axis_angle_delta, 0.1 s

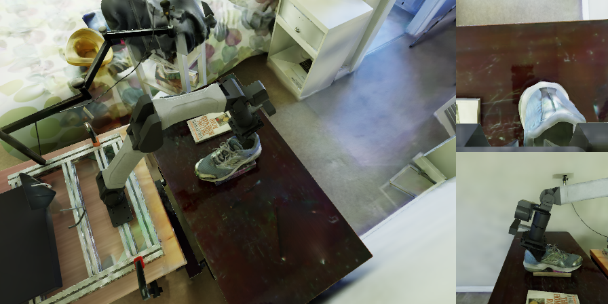R 478 -17 101, 28 -8 -96, -1 -100 8, 32. Camera 234 -416 932, 20 40 -90, 90 -44 0

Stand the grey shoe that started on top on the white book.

position: 0.1 0.0 -0.3; rotation: 0.20 0.98 0.08 0.6; gripper: 3.4
